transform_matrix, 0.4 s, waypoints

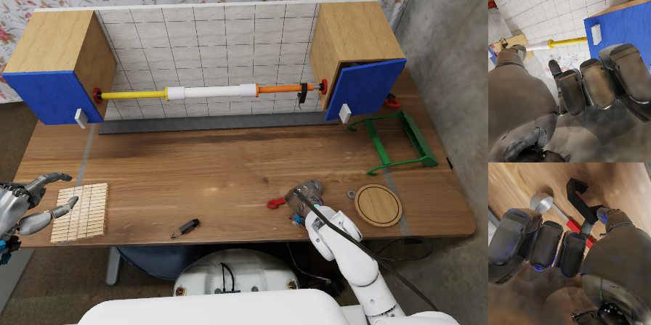R 356 -198 45, 2 -31 -95, -100 -9 1, 10, tips -39 -156 236, -39 -174 237, -19 -147 138, 2 -149 134, 22 -156 126. L 345 356 286, 63 -61 -48, 69 16 71, 35, tips -73 145 226, -73 191 227, -35 155 128, -17 158 123, 1 165 116. Camera 19 -17 903, 52 -2 -85, -5 -100 0
right matrix: 0.091 -0.996 0.016 0.356 -0.947 -0.092 -0.309 -0.198 0.309 0.013 -0.951 0.045; gripper: 0.010; thumb: -0.039 -0.156 0.236; index: -0.039 -0.174 0.237; middle: -0.019 -0.147 0.138; ring: 0.002 -0.149 0.134; little: 0.022 -0.156 0.126
left matrix: 0.360 0.689 0.629 0.345 0.773 0.156 -0.614 0.356 -0.521 0.708 -0.477 0.286; gripper: 0.035; thumb: -0.073 0.145 0.226; index: -0.073 0.191 0.227; middle: -0.035 0.155 0.128; ring: -0.017 0.158 0.123; little: 0.001 0.165 0.116

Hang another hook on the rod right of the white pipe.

right matrix: 0.086 -0.996 0.030 0.360 -0.946 -0.091 -0.311 -0.199 0.313 -0.001 -0.950 0.072; gripper: 0.000; thumb: -0.040 -0.155 0.236; ring: 0.002 -0.150 0.134
left matrix: 0.361 0.688 0.630 0.345 0.774 0.156 -0.613 0.356 -0.520 0.709 -0.477 0.286; gripper: 0.037; thumb: -0.073 0.146 0.226; index: -0.073 0.190 0.227
